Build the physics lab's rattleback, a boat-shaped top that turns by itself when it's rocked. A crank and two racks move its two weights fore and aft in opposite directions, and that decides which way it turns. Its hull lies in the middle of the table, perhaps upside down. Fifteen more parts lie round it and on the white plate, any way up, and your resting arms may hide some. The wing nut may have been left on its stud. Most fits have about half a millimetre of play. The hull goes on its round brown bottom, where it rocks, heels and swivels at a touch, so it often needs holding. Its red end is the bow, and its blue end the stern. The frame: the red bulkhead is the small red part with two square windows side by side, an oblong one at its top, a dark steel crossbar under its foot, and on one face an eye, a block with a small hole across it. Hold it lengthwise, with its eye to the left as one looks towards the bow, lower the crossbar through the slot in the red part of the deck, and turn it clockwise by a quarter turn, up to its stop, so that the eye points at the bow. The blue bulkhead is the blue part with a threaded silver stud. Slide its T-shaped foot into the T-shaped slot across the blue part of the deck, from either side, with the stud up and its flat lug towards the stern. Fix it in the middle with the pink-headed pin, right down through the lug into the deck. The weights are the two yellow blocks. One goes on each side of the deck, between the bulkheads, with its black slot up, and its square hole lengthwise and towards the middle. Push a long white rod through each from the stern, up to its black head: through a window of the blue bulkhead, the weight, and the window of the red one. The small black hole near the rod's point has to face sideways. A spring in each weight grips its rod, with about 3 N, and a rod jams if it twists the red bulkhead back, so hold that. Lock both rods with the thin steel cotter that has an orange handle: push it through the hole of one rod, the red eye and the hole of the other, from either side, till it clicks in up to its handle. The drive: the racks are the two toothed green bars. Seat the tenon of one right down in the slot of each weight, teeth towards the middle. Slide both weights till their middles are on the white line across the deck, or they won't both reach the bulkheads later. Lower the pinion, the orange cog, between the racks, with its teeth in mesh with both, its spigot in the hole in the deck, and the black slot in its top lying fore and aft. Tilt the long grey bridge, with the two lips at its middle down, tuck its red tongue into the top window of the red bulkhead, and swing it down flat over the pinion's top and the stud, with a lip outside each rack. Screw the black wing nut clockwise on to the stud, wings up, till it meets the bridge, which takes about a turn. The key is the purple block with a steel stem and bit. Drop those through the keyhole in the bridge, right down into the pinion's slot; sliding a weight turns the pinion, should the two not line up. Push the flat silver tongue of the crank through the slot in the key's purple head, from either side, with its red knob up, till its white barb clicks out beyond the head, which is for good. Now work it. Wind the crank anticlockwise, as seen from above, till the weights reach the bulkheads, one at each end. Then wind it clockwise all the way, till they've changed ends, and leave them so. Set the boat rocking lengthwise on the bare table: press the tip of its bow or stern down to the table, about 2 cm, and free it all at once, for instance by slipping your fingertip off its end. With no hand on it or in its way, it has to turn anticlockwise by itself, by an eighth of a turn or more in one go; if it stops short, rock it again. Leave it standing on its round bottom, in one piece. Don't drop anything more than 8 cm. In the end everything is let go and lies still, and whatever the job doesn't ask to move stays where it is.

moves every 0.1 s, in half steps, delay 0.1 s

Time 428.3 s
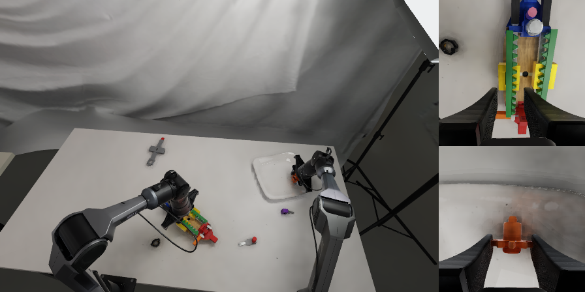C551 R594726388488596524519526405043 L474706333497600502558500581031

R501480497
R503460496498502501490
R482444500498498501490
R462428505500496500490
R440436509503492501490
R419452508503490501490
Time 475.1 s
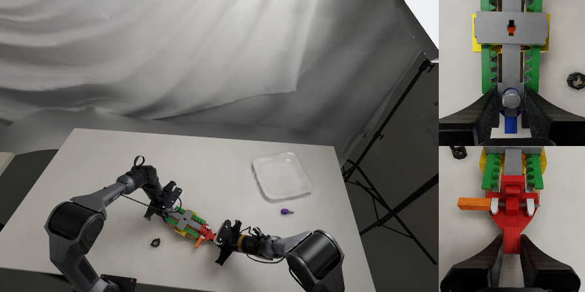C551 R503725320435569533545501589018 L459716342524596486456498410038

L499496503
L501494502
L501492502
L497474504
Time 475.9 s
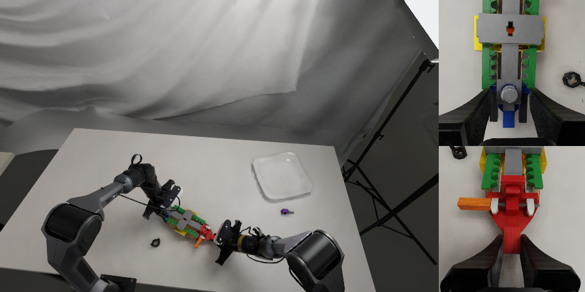C551 R503725320435569533545501589018 L459712342524596487458498409044

L492464488492468511519
L493480486491460513510
L494488487491456513500
L495492485493456512500
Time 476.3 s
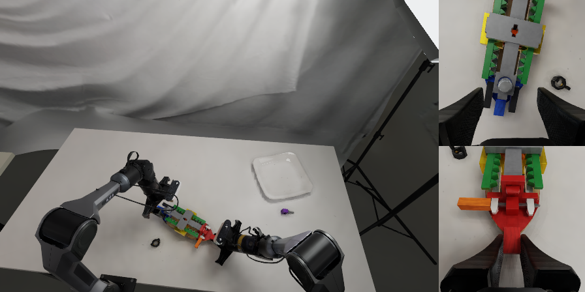C551 R503725320435569533545501589018 L457707341522597487475492403062

L495496480493456512500
L494500478493454512500
L494500483493454512500
L493500486495454512500
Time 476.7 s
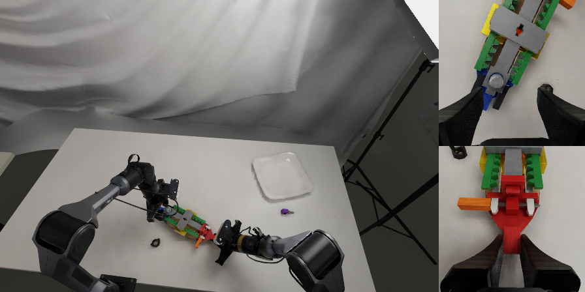C551 R503725320435569533545501589018 L456707338518597487501486401062

L493498486495454512500
L493498486496454511500
L495498485497454513500
L496500487499454512500
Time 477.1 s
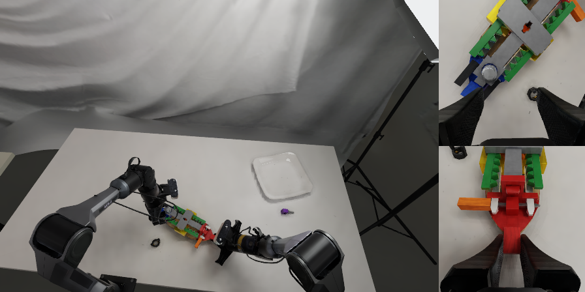C551 R503725320435569533545501589018 L455708335515598487528483406062

L494500487499454512500
L494500487498454510500
L494500487498454510500
L493500486500454509500
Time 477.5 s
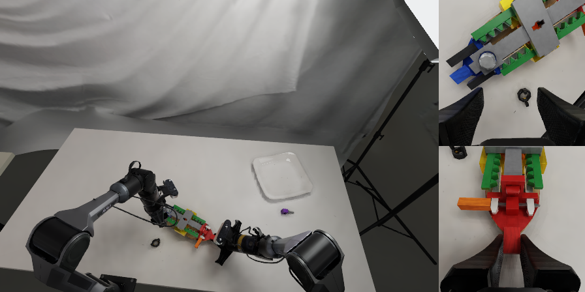C551 R503725320435569533545501589018 L454708333512598487553483417062

L494498487500454509500
L494498487500452509500
L494498487500452509500
L494500487503452510500
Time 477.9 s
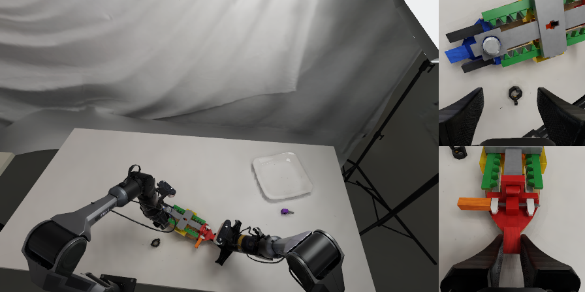C551 R503725320435569533545501589018 L453709330510599488574485434062

L494500487503454510500
L495500489502454508500
L495500489502454508500
L495500489504454507500
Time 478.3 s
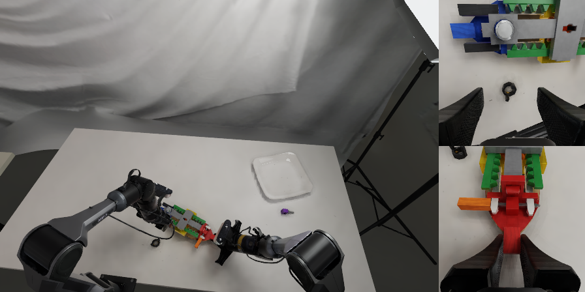C551 R503725320435569533545501589018 L452710327508599490589489456062

L494500487504454507500
L495500489504452507500
L495500489504452507500
L495500489505452506500
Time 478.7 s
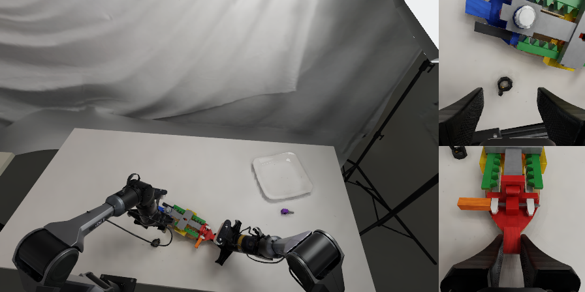C551 R503725320435569533545501589018 L451710324506599491598492482062

L495500489505454506500
L495500489505454506500
L496500491505454506500
L494500492505452506500
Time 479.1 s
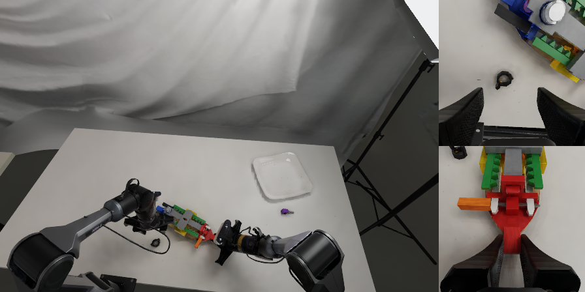C551 R503725320435569533545501589018 L450711322504600493600497508062

L494502492507452505500
L494502492506452504500
L496502491506454504500
L496500491506454504500
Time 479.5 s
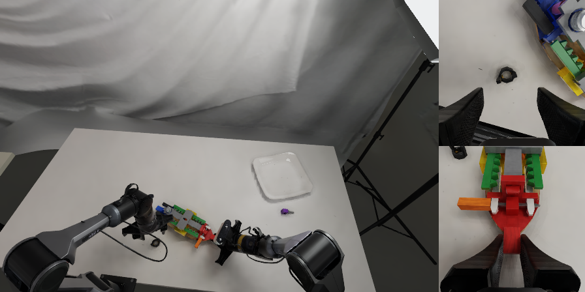C551 R503725320435569533545501589018 L449712319502600495594500535062

L494500492506454504500
L496508495506464504500
L497512499506476504500
L498514501505486502500
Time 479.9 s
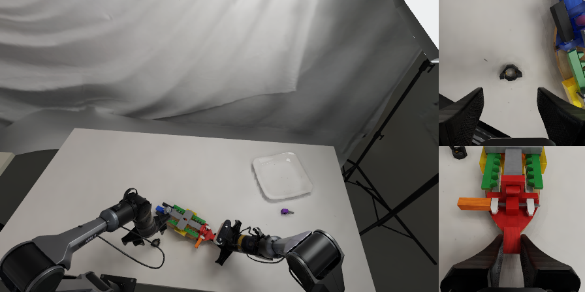C551 R503725320435569533545501589018 L448713317501600497583501556062

L499514503505490502500
L499516503505492502500
L499518503505492502500
L499514503
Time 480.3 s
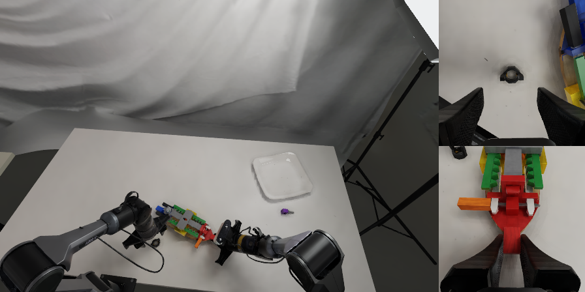C551 R503725320435569533545501589018 L448715317501600499578500562062

L499508503
L499504503
L499504503
L499504503
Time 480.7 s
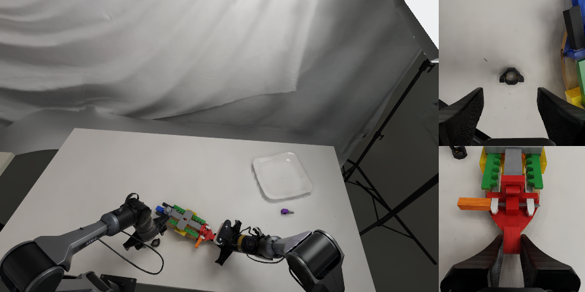C551 R503725320435569533545501589018 L448716317501600500577499564062

L499504503
hold
hold
hold
hold
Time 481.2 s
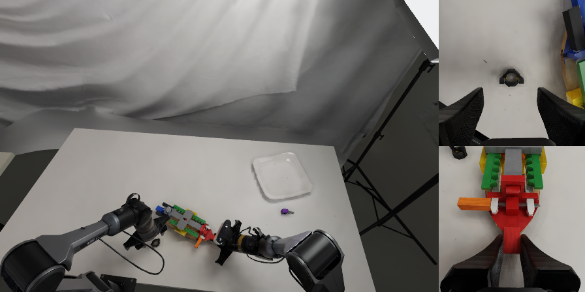C551 R503725320435569533545501589018 L448717317500600501577500563062

hold
L500510500
L501522502
L501530502
L502532504499500498500
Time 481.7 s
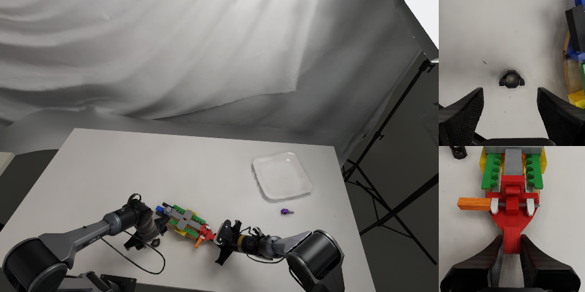C551 R503725320435569533545501589018 L448719317500600500577500563062

L502532504
L501530502
L501526502
L501516502
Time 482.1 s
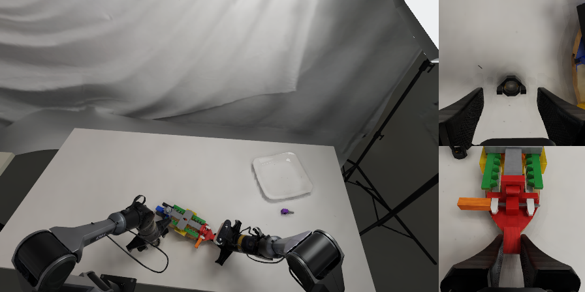C551 R503725320435569533545501589018 L448724317500600500577500563062

L501514502
L500514500
L500516500
L500518500
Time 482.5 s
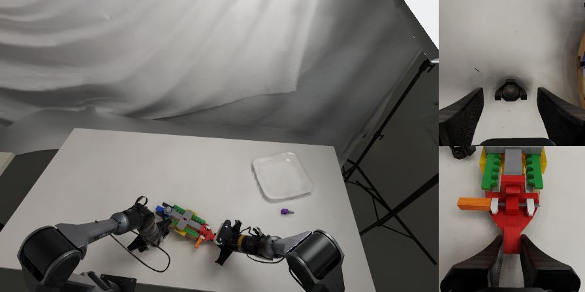C551 R503725320435569533545501589018 L448727317500600500577500563062

L500514500
L500508500
hold
hold
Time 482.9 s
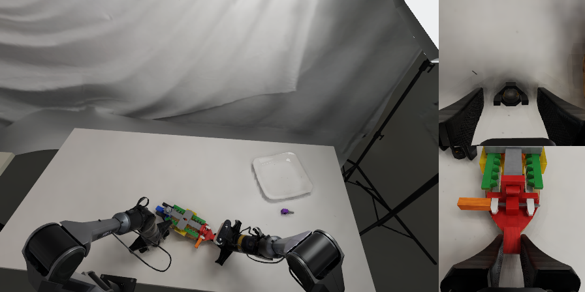C551 R503725320435569533545501589018 L448729318500600501577500563062

hold
L499502498498500501462
L499502498498500501462
L500500500499500498476
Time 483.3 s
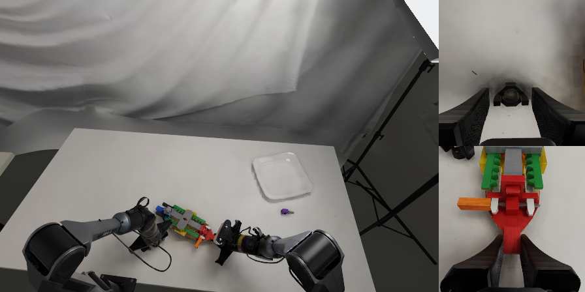C551 R503725320435569533545501589018 L448729317500600500578500563042

L500500500499500498491
L500500500500500500491
L500500500500500500491
hold
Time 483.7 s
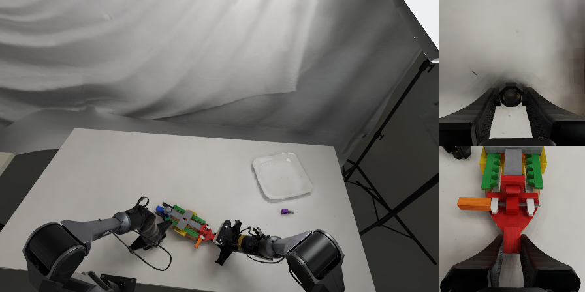C551 R503725320435569533545501589018 L448729317500600500578500563035

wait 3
L498478501
L498456501500498500490
L511432517503486496490
L523416533504476494490
L536406556505464491490
L543402566504458489490
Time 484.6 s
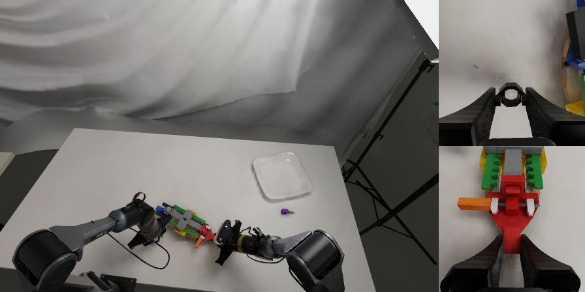C551 R503725320435569533545501589018 L450720320501600501574499568035

L543404579503454492490
L539410588498452496490
L525448573495464503490
L510480548494476505490
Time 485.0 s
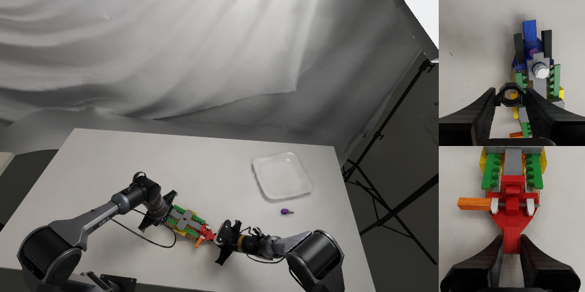C551 R503725320435569533545501589018 L457706334505600504556494583035

L501502529495486507490
L498506523494492505490
L497502521495494504490
L497500521498494505490
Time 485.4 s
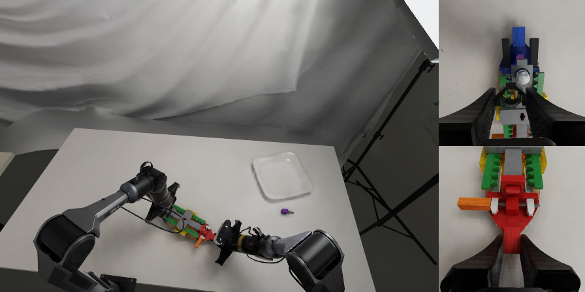C551 R503725320435569533545501589018 L459707339503600500549499587035

L498500519498494505490
L498500519498494505490
L497498517497496504490
L497494513
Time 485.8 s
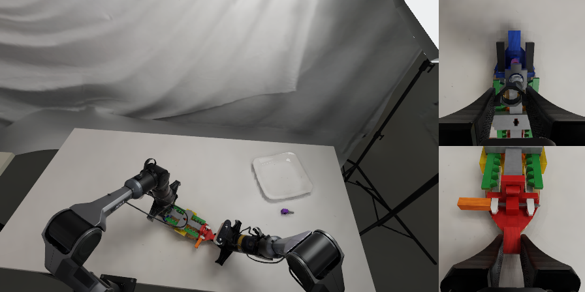C551 R503725320435569533545501589018 L459708341501600498547501588035

L495492509
L495492504
L497492504
L497492504
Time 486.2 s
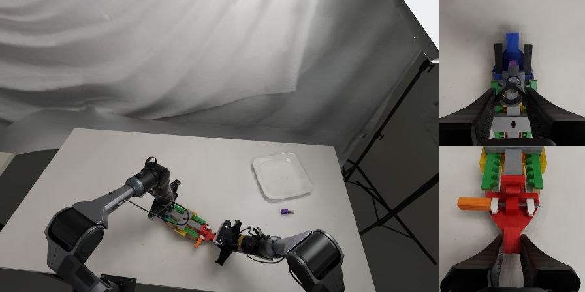C551 R503725320435569533545501589018 L459708342500600498546502589035

L497492504
L497492504
L496496502
L498498501
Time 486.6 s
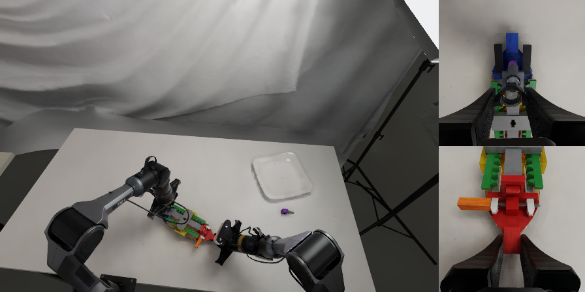C551 R503725320435569533545501589018 L459708343500600498546502589035

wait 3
L497498504499496498490
L495498507499494498490
L495498507
hold
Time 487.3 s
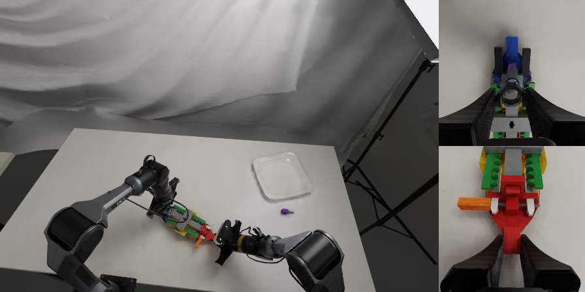C551 R503725320435569533545501589018 L458707343500600498544502590035

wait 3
L504502498498498496490
L505502497
L505504497
L505508497
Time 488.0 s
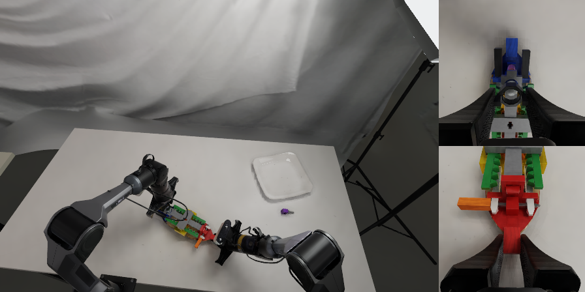C551 R503725320435569533545501589018 L458707344501600497543502590035

L504508498
L504510498
L504510498
L504512498
L504512498
L503514496
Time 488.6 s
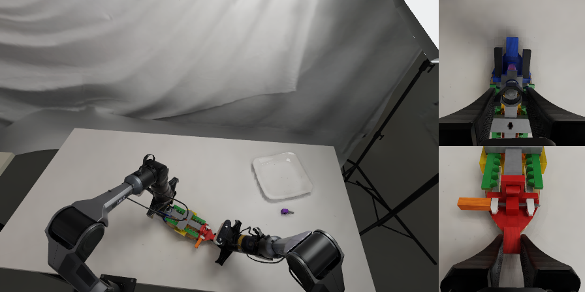C551 R503725320435569533545501589018 L458708344501600497543503590035

L503514496
L503514496
L503510496
L503508496
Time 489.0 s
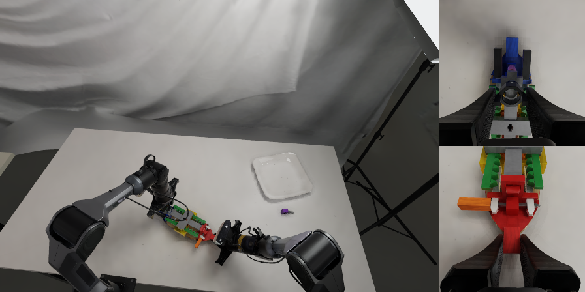C551 R503725320435569533545501589018 L458709344501600497543503590035

L503508496
L503508496
L501506497
hold
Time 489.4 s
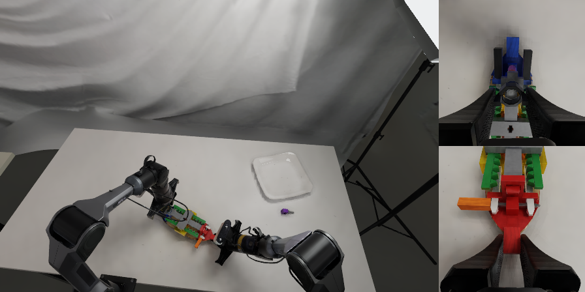C551 R503725320435569533545501589018 L458710343501600497543503590035

hold
hold
hold
L500500500502546499490
L500500500503592496490
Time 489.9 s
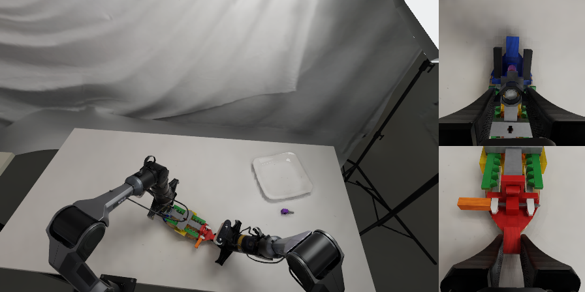C551 R503725320435569533545501589018 L458710343501600497544502590035

L500502500503626496490
L499506498504638498490
L500506500504640498490
L500508500504642498490
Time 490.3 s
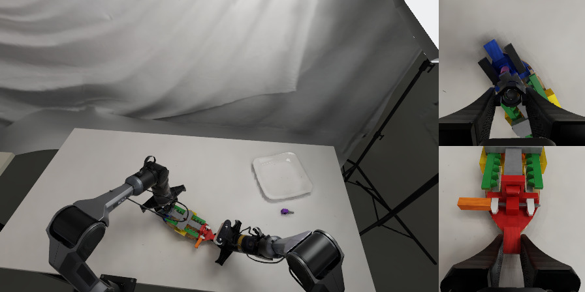C551 R503725320435569533545501589018 L458710344503600497589499546035

L497508499502644499490
L497508499502644499490
L497510499503644501490
L497508499503644501490
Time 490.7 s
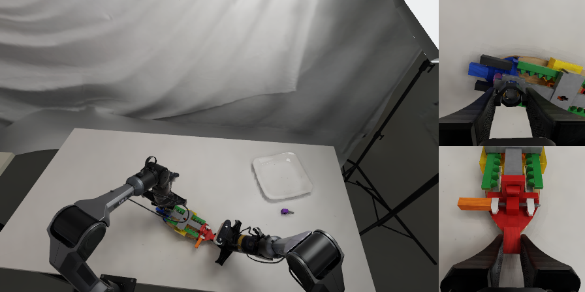C551 R503725320435569533545501589018 L459711343503600496595496469035

L497510499504644500490
L496510500504644500490
L496510500504644500490
L495508498504644500490
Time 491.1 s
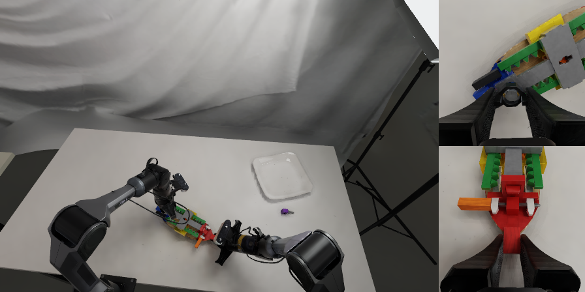C551 R503725320435569533545501589018 L459712343503600496545495411035

L495506498504644500490
L494504501504644500490
L494504501504644500490
L495502498504644500490
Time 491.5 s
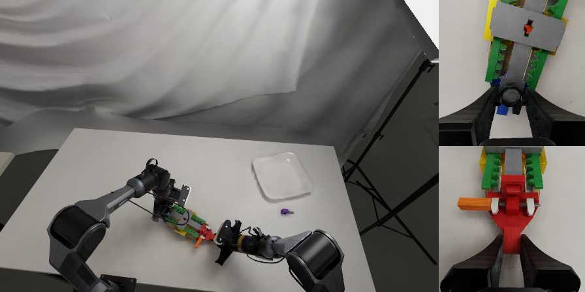C551 R503725320435569533545501589018 L459712343503600496468497405035

L496502500503598501490
L496502500501552502490
L496500500501516502490
L496502500501506502490
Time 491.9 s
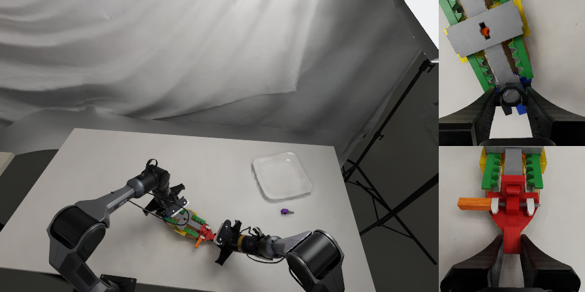C551 R503725320435569533545501589018 L459712343502600496426499433035

L500500500500500500490
hold
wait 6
L500500500500502500529
L500500500500500500529
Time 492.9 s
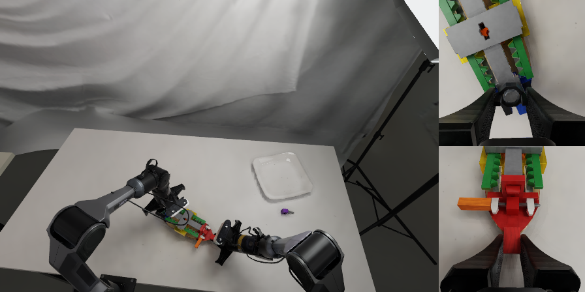C551 R503725320435569533545501589018 L459712343502600496425499434039

L500500500500500500519
hold
hold
hold
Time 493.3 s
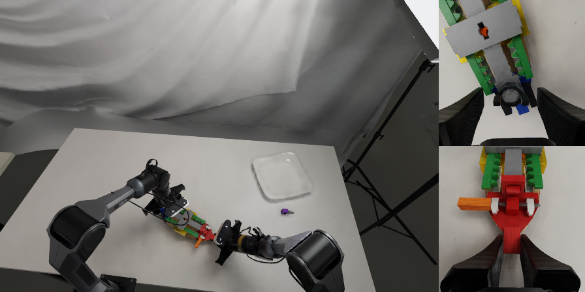C551 R503725320435569533545501589018 L459712343502600496425498434062

hold
L500500500498456501500
L500500500496410502500
L500500500496374502500
L503500501496362502500
L503500501496360502500
